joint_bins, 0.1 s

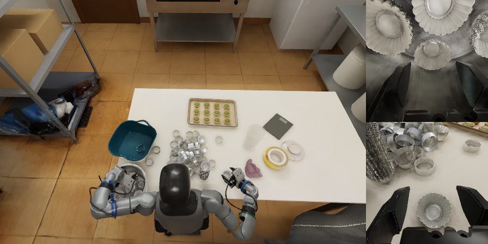R joints 35 -39 -34 -16 37 6 61, 177 -262 58, 74 54 -40, 60 -80 2, 62. L joints 105 91 90 -24 11 -16 -60, 152 320 48, 8 16 -98, -86 51 1, 58. Camera -193 -20 1123, 56 -1 -83, -3 -100 -1

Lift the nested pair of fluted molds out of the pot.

119 119 134 127 126 135 126 193 129 130 125 128 130 130 132 188
